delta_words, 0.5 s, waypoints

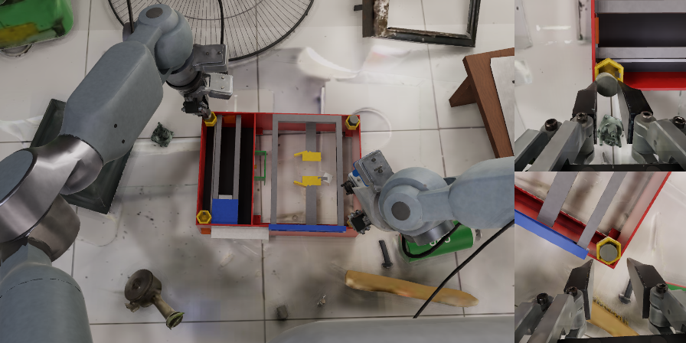R 200 1038 228, -6 99 13, 86 -1 50, 30. L -107 1062 459, 15 99 0, -1 0 -100, 17. Camera 1183, 0 96 30, 100 0 0

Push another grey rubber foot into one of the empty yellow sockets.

R right 0 tipaway 0 open 1 L right 2 down 2 near 1 tipaway 0 close 17
